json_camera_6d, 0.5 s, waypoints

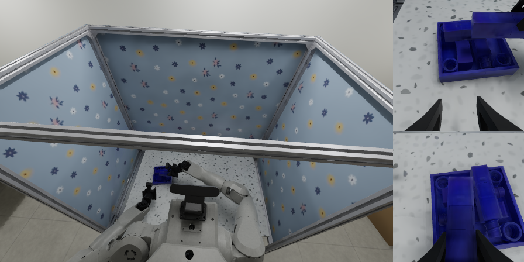R -237 356 1330, -75 40 52, 7 -73 68, 30. L -344 455 1248, 4 -25 97, 100 6 -2, 36. Camera 1347, 2 -67 -74
{"right": {"position": [-0.237, 0.356, 1.330], "rotation": [-0.652, -0.549, -0.524, 0.073, -0.733, 0.677], "gripper": 0.030}, "left": {"position": [-0.344, 0.455, 1.248], "rotation": [0.051, -0.967, -0.248, 0.998, 0.059, -0.024], "gripper": 0.036}}

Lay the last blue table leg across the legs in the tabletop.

{"right": {"position": [-0.271, 0.354, 1.335], "rotation": [-0.650, -0.501, -0.571, -0.025, -0.738, 0.675], "gripper": 0.015}, "left": {"position": [-0.344, 0.455, 1.248], "rotation": [0.051, -0.968, -0.248, 0.998, 0.059, -0.024], "gripper": 0.036}}
